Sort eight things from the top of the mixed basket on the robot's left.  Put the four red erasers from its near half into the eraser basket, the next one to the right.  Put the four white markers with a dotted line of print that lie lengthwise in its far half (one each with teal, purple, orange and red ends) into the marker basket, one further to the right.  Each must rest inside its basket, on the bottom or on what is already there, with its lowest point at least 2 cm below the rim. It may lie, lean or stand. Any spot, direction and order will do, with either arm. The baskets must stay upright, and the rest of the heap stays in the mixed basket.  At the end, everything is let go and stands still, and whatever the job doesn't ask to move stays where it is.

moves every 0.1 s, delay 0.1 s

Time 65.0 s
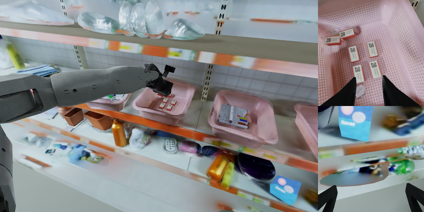C537 R642692300551561560582486445089e551661180 L506610423536572559581507442034e395569333 E533536

L428499522500496501500
L429499521500496501500
L428500521500496500500
L426501522501496500500
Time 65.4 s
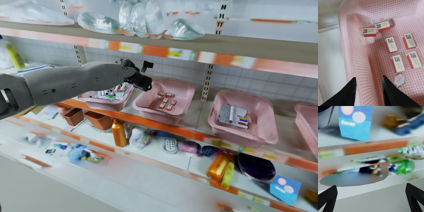C537 R642692300551561560582486445089e551661179 L481609432535572560583507444034e383566324 E533536

L427501521501496501500
L428500521501496500500
L430499521501496500500
L429500521501496500500
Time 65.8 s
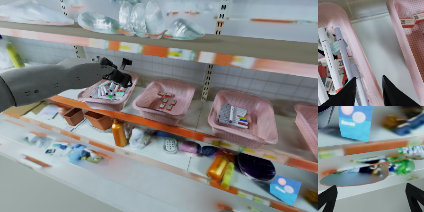C537 R642692300551561560582486445089e551661179 L454609441533571563585507447034e376563317 E533536

L429500520500496500500
L429500520500496500500
L433501521501496500500
L436503521500497500500
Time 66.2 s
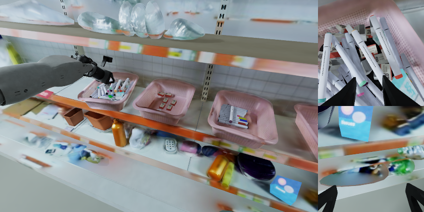C537 R642692300551561560582486445089e551661180 L428609450532570564587506450034e373562314 E533536

L456511521497497502500
L472517524496497503500
L501519519495500502500
L514518515495501502500
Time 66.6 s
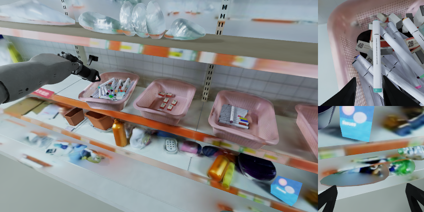C537 R642692300551561560582486445089e551661179 L408613459526572564589508455034e376564317 E533536

L513510507497501501500
L505503503e505506504
L497499500e500504499
L494502498
